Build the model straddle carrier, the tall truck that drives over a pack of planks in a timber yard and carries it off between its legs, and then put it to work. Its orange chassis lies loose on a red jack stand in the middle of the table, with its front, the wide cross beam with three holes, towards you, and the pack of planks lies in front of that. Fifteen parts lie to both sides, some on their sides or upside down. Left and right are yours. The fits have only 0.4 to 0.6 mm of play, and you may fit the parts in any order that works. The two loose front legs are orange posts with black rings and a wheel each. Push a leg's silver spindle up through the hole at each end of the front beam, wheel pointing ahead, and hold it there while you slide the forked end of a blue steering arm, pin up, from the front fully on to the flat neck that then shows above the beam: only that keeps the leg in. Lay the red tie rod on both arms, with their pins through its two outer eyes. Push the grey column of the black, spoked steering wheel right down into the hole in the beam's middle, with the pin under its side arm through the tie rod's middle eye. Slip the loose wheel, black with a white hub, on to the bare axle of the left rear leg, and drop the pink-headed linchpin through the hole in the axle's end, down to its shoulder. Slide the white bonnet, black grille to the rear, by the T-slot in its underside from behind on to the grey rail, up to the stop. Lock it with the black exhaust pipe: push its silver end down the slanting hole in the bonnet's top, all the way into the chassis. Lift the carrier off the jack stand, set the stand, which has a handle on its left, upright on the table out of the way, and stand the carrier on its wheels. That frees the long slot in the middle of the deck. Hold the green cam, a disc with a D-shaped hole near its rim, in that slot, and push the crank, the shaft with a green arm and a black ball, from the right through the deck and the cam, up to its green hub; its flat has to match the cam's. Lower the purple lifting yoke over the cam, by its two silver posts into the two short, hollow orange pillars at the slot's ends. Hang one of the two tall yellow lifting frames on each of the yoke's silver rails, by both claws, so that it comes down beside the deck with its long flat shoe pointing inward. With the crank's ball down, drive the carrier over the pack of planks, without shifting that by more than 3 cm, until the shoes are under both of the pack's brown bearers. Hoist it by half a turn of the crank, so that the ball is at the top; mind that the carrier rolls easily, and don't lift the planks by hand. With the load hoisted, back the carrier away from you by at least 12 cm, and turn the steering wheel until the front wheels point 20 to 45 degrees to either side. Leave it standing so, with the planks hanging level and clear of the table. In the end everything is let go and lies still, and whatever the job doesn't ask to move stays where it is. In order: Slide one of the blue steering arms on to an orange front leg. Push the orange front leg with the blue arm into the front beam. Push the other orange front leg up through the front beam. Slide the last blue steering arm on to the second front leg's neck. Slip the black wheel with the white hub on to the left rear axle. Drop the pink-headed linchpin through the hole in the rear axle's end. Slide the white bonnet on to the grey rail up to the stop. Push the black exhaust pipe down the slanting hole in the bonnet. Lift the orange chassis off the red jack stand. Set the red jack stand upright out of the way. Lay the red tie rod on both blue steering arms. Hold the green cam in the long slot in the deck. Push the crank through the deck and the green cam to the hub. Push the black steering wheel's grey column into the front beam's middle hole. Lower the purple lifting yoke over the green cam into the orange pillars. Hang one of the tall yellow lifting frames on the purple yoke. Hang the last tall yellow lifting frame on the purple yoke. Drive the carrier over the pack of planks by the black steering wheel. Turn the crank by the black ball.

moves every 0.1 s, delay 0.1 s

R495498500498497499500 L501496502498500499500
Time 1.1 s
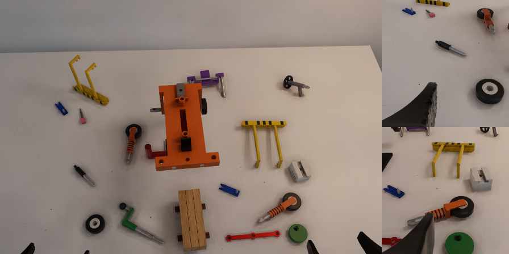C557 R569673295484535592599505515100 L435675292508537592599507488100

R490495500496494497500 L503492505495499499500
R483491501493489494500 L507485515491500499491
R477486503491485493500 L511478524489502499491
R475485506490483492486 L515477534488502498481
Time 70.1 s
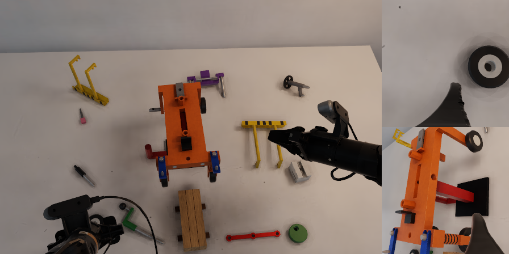C557 R543659345431548553564576515030 L444691306485587547596501529067

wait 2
L499508506
L498515510
L498515510
L499515510
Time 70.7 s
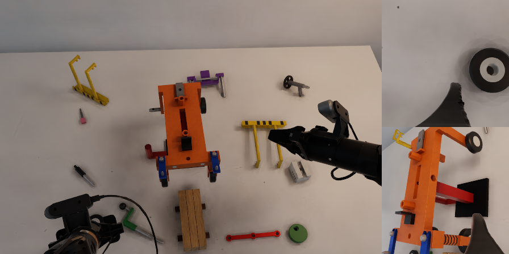C557 R543659345431548553564575515030 L444694308485587547596501529067

L498514509
L498513509
L499509506
L499508505
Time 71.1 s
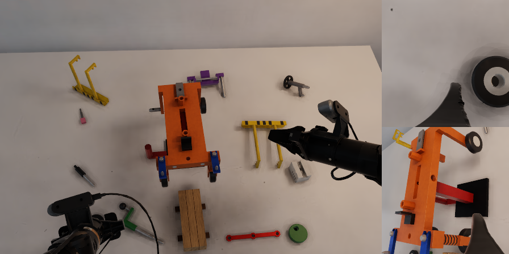C557 R543659345431548553564575515030 L443698310485587547596500529067

L499508504
L498509504
L499508504
L499508504
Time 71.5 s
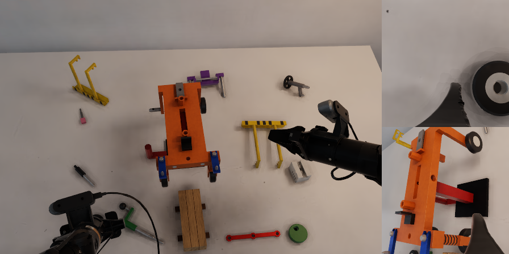C557 R543659345431548553564575515030 L443700312485587547596500529067

L499508504
L498507502500500500491
L499504501500500500491
L499503500500500501494
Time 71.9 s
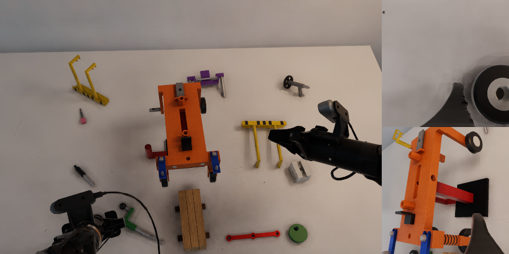C557 R543659345431548553564575515030 L443701313486587548596500529062

L499503500
L499502500
L498502500
L499502500499500501494
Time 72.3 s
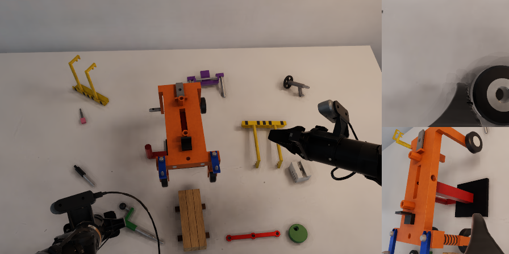C557 R543659345431548553564575515030 L443702313486587548596499529059

L499501500500500501494
hold
hold
hold
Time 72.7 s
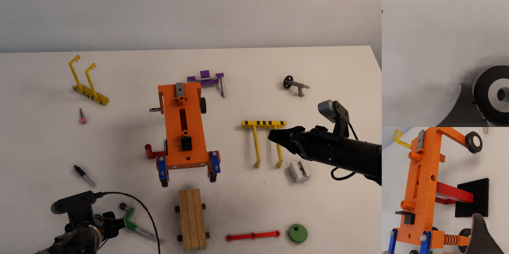C557 R543659345431548553564575515030 L443702313486587548596500529054

hold
L499500500500500500460
L499500500500500500460
L499500500500500500460
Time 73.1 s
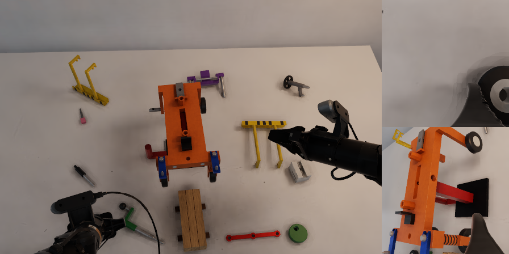C557 R543659345431548553564575515030 L443702313485587548596500529043

L500500500500500500460
L500500500500500500460
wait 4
R498502513501498500500 L500495500
R496504525502496499500 L500490500
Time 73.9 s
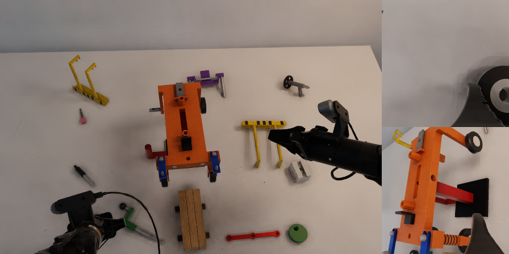C557 R543658345431548553564575515030 L443702313485587548596500529043

R490508535502494500500 L500486501
R485511537502492500500 L502483503501498499490
R482512538501491501500 L503482505502498498490
R486508524501494501500 L503485505502498497490
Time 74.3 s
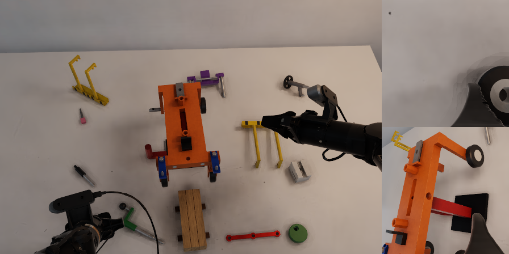C557 R540661357428548550564574521030 L442700312484587546596502529043

R486507524502494500500 L505484510502496495490
R484508527503493499500 L506482515502493492490
R481509535504492498500 L507479519502491491490
R486509525503494498500 L506483514502493492490
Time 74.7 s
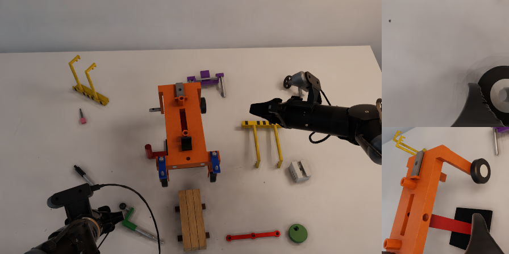C557 R535663367425547547563573527030 L443696315485588546594498534043

R485510525503494498500 L506482515502492491490
R484510528504493498500 L507480517501491490490
R481511534505492498500 L508476520501490488490
R485510523503494499500 L507481515501493490490
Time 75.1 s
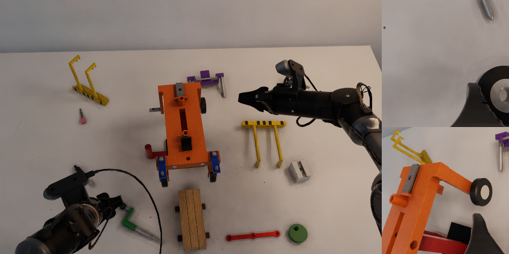C557 R530666377423546545563569536030 L444692319489589545590490543043

R492507510500497500500 L508480517499492488490
R497504501 L510476522498490484490
R499502499 L513473529496489480490
R499501499 L515475531495489478490
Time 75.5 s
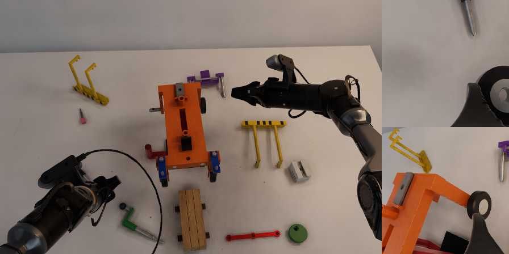C557 R527668382422546543562567540030 L446685325495591542582480553043

R499502498 L516479535495491477490
R499502498 L516482538495492477490
L515486543495492477490
L515489545496492477490
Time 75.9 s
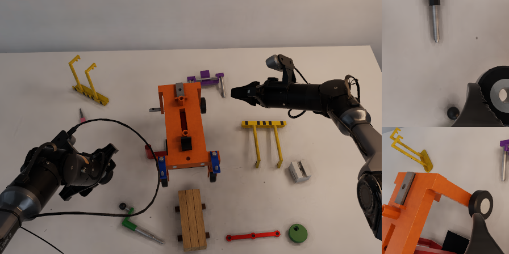C557 R527668382422546542562568540030 L449680336513593536568466564043

L511492533498494483490
L510495533498494483490
L510496538498494482490
L508496532499495485490
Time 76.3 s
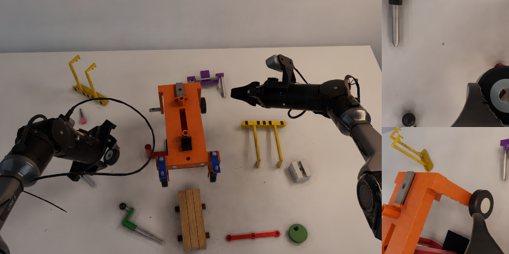C557 R527668381422546542562568540030 L452680347528591532555458572043

L509497534499494484490
L511498538498493481490
L513500543498492478490
L514502543497492476490
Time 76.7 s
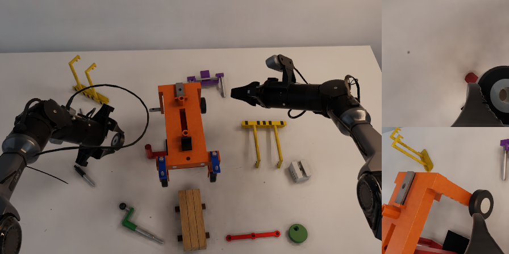C557 R527668381422546542562568540030 L454682358541586531541452578043

L516502539497493476490
L517501536497494475490
L518499533498494475490
L518497529499495476490
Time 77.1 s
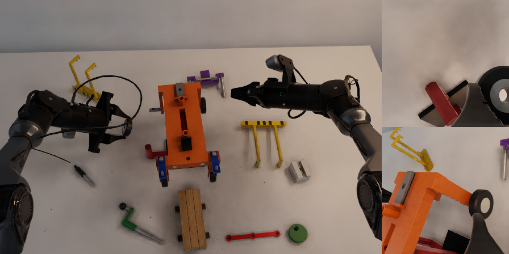C557 R527668381422546542562568539030 L458686370559575531521449584043

L514494521500497482490
L513492518501498484490
L512490516501498485490
L511490516501498485490
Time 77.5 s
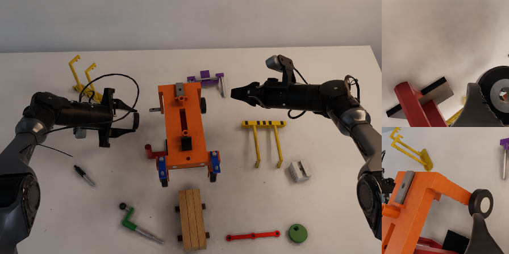C557 R527668381422546542562568539030 L463689376571563531507450586043

L510490514501498486490
L509489513502498488490
L508489512502498488490
L506488510502499491490
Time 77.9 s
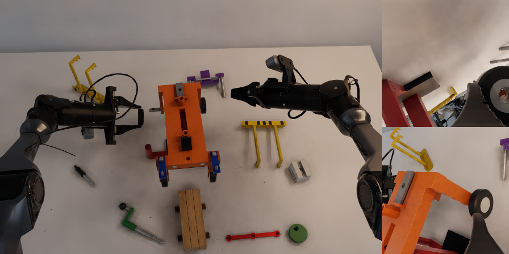C557 R527668381422546542562568539030 L466689379578554532498451587043

L506488509503499491490
L506488509503499490490
L505488509503499491490
L503488507503499494490
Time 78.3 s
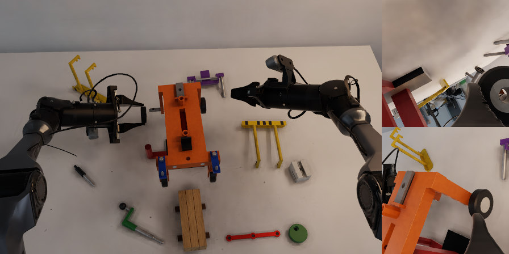C557 R527668381422546542562568539030 L467689381582547532493452588043

L502488506503499496490
L501488505503499498490
L501488505503500498490
L500489504503500498490
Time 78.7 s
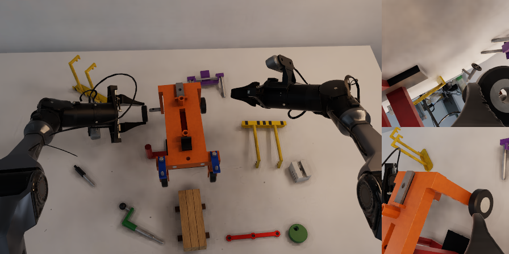C557 R527668381422546542562568539030 L468689382583545533491453588043

L500490503503500498490
L500494502
L500496501
L500497501
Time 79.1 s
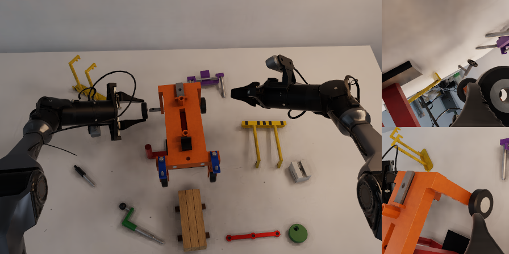C557 R527668381422546542562568539030 L468687382584543534490451587043

hold
hold
hold
hold
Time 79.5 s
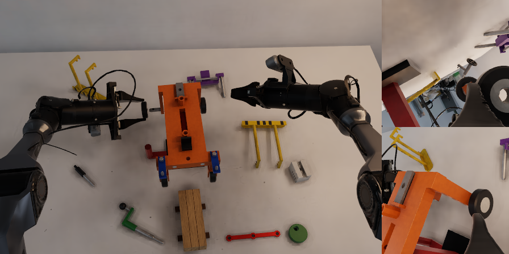C557 R527668381422546542562568539030 L468686383584543534491450586043

hold
L501501499
L501502499
L502502499
L502502499
L502502499
L502502499
L502502499
L501502500
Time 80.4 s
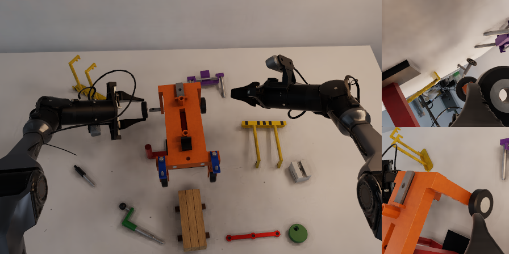C557 R527668381422546542562568539031 L468686383584543534491450586043

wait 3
L500501500500499501490
hold
L501500500
L503498501
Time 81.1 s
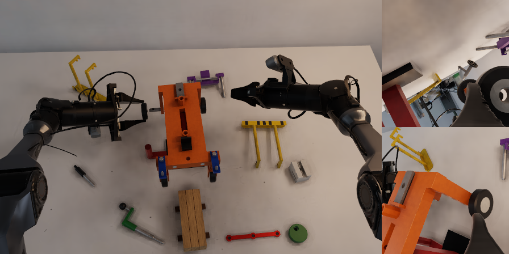C557 R527668381422546542562568539031 L468688382583543534490451587043

L504497501
L505498500
L505497500
L504497500
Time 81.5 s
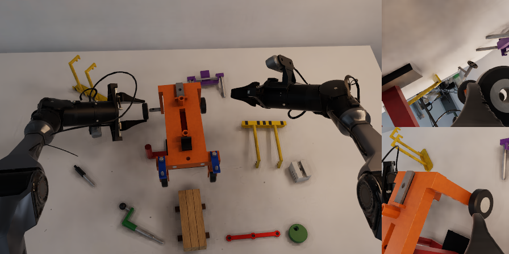C557 R527668381422546542562568539031 L469688383583544534490451587043

L504497500
L504498500
L504498500
L503498500
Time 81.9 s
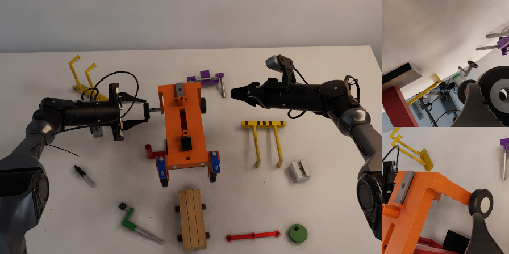C557 R527668381422546542562568539031 L469687383583544534490451586043

L502498500
L502498500
L503498500
L502498500
L502498500
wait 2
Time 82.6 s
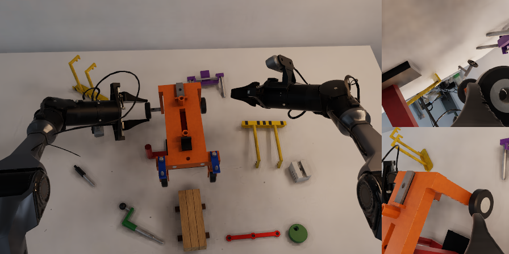C557 R527668381422546542562568539031 L470687383583543534491450586043

hold
L502499501500500499509
L505499501
L509499501
L511499501
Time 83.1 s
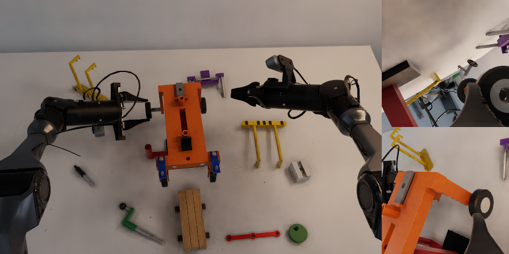C557 R527668381422546542562568539031 L471687383583543534490450586044

L508499501
L507499501
L508499501
L507499501
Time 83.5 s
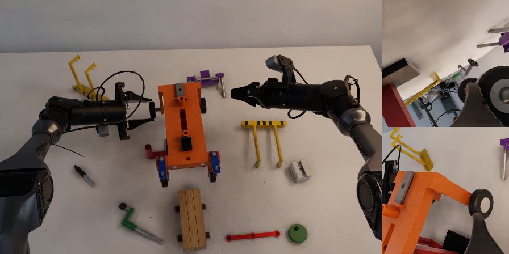C557 R527668381422546542562568539031 L473687383583543534490450586044

L508499501
L509499501
L508499501
L505499501
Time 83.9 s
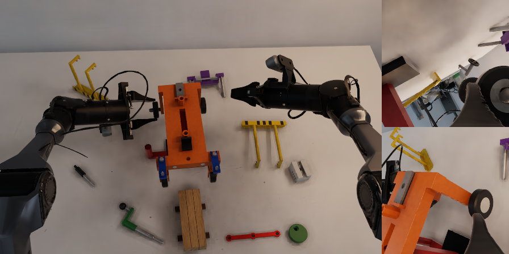C557 R527668381422546542562568539031 L476687383583543534490450586044

L503499501
hold
hold
hold
hold
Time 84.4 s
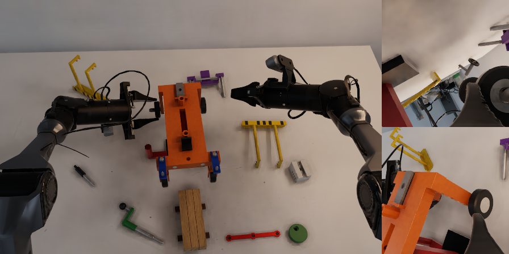C557 R527668381422546542562568539031 L476687383583543535490450586044

hold
hold
hold
hold
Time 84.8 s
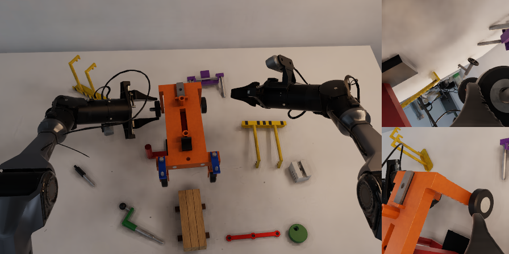C557 R527668381422546542562568539031 L477687383583543535490450586044

hold
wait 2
L500500500500500500514
L500500500500500500512
L493497497500500500506
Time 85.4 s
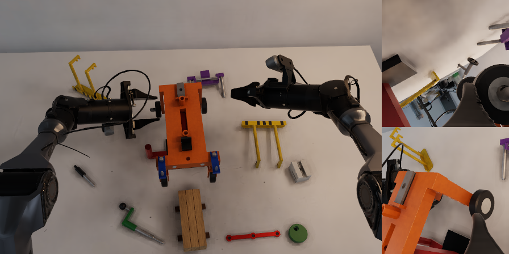C557 R527668381422546542562568539031 L477686384583543535490450586052

L485495493
L481493491501502504500
L479492492504503508500
L477493492508504514500
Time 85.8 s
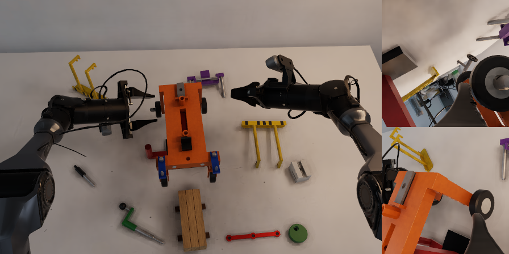C557 R527668381422546542562568539031 L475684382584543534490450586055

L476495491510506518500
L474497491511507521500
L472499492511507522500
L471501493511506523495
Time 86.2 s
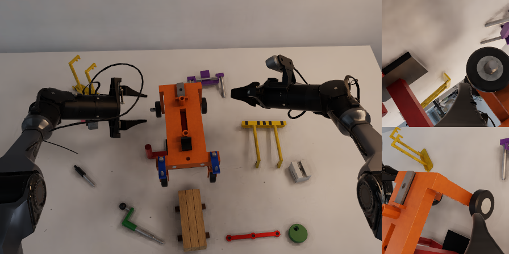C557 R527668381422546542562568539031 L469681380579552533505441581055

L470502494511506524495
L470503494510506525495
L470505495509506525500
L471506495508507525495
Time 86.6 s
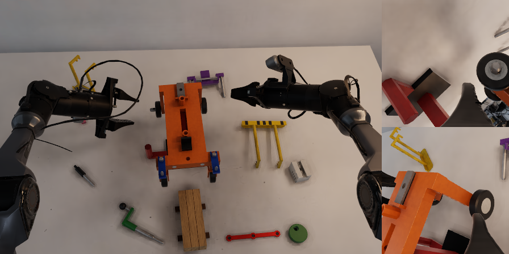C557 R527668381422546542562568539031 L462680377568566532526437573050

L472507495508507525500
L473508496508508525495
L474508497507508525500
L476509498506508525500
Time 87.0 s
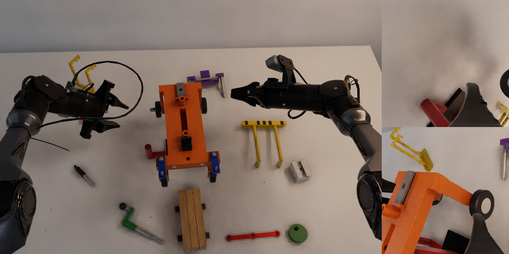C557 R527668381422546542562568539031 L455682374554579531547442566044

L476509499506508525500
L475507502507508525495
L474505504507508525495
L472505507507508525500
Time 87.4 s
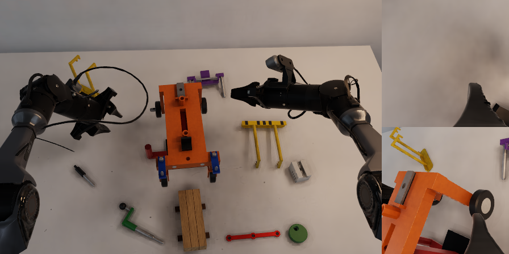C557 R527668381422546542562568539031 L449685372536589528567454559040

L471504509507507525500
L469504512507507525500
L467504514507508525500
L466505516507508524500
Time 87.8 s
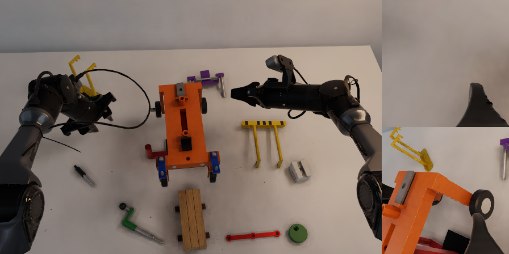C557 R527668381422546542562568539031 L442687373516594529582470550039

L467507517506507522500
L473508515504506518500
L477507513504505515500
L481506512503505512500
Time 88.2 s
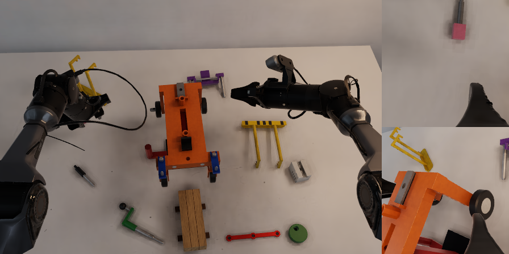C557 R527668381422546542562568539031 L433688377499595532589486543039

L483505511503504511500
L485505510503504509500
L486505509503504509500
L487504510503504508500
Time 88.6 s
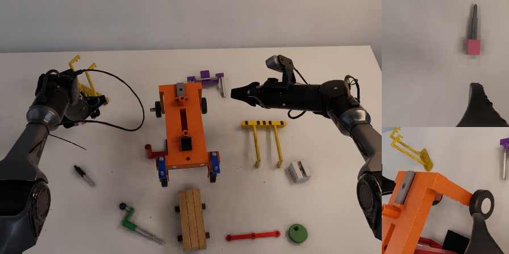C557 R527668381422546542562568539031 L429690378492594533591493540039

L486504510503504508500
L487504509503503507500
L490503508503503506500
L492502507502502505500
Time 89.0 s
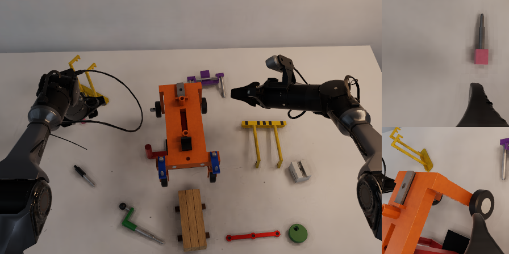C557 R527668381422546542562568539031 L427690379489593534592497538039

L493502506502502504500
L494502505502502503500
L494502504502501503500
L495503503
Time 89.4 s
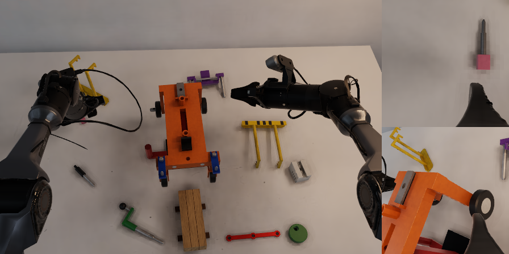C557 R527668381422546542562568539031 L426690380487593535593499537039

L496503501
L498503500
L499502499
hold
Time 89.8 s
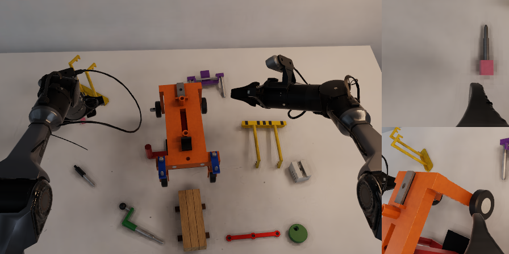C557 R527668381422546542562568539031 L426691381486592536593500536039

hold
hold
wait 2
L499508504
L498516507
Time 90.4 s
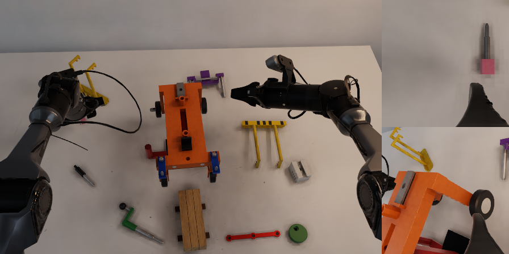C557 R527668381422546542562568539031 L426691381486592536593500536039

L498516507
L498516507
L497513508
L496511508
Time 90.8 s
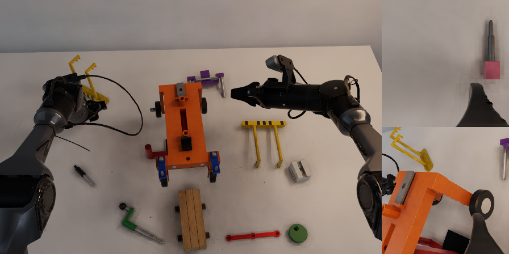C557 R527668381422546542562568539031 L426697382486592535594501535039

L497507507
L497505506
L497505506
L497505507
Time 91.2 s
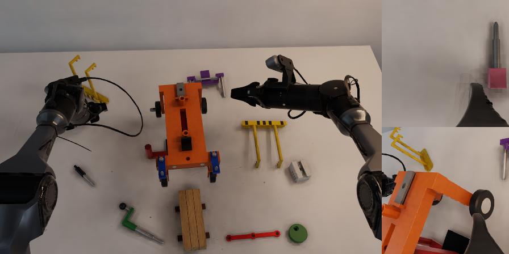C557 R527668381422546542562568539031 L425701383486592536594501535039

L497505506
L497505506
L497505505
L498502505501500500488
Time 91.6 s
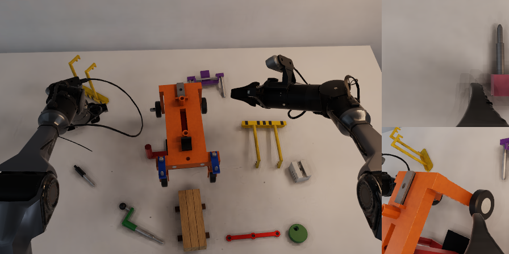C557 R527668381422546542562568539031 L425703384486592536593501536039

L498500504501500500488
L498498503501500500494
L498498503
L498498503
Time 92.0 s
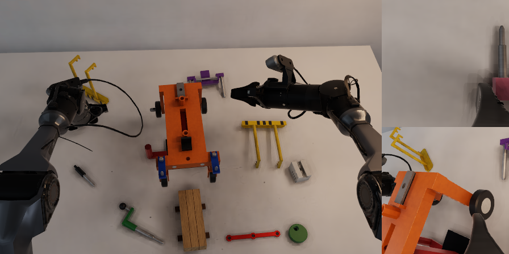C557 R527668381422546542562568539031 L425704385486592536593501536028

L498498502
L499498502501500500493
L499499501501500499493
hold
hold
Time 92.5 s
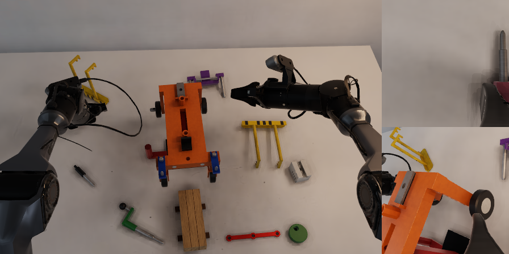C557 R527668381422546542562568539031 L424703386486592537593500536022

hold
L502500499
L502500499499500500479
L501500499499500500479
